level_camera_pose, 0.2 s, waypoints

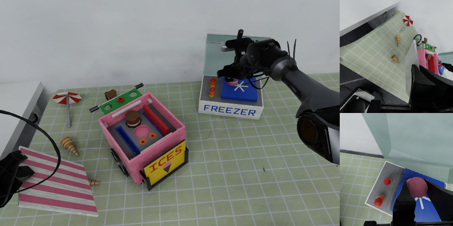R 196 502 599, -12 81 57, 98 1 19, 44. L -296 381 188, 3 72 69, 68 -53 51, 5. Camera 606, -3 75 66, 100 5 0
R549626400488581557598501519044 L426595297503572569568447551005

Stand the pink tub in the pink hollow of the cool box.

R549626399489582556598500519036 L426595297503572569568447551000
